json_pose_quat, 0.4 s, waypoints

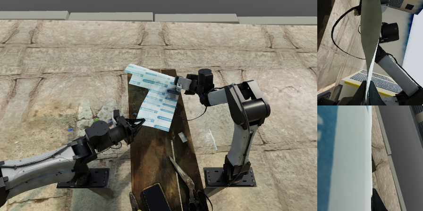R 472 -133 83, 75 51 -42, 59 -23 77, 2. L 175 57 187, 57 -80 -17, 30 1 95, 3. Camera -180 -7 873, 53 0 -85, -1 -100 0
{"right": {"position": [0.472, -0.133, 0.083], "rotation": [0.113, 0.582, 0.609, 0.527], "gripper": 0.002}, "left": {"position": [0.175, 0.057, 0.187], "rotation": [0.633, 0.694, 0.323, 0.117], "gripper": 0.003}}

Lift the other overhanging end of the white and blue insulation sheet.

{"right": {"position": [0.466, -0.118, 0.066], "rotation": [0.091, 0.551, 0.640, 0.529], "gripper": 0.000}, "left": {"position": [0.178, 0.055, 0.178], "rotation": [0.623, 0.694, 0.339, 0.124], "gripper": 0.000}}
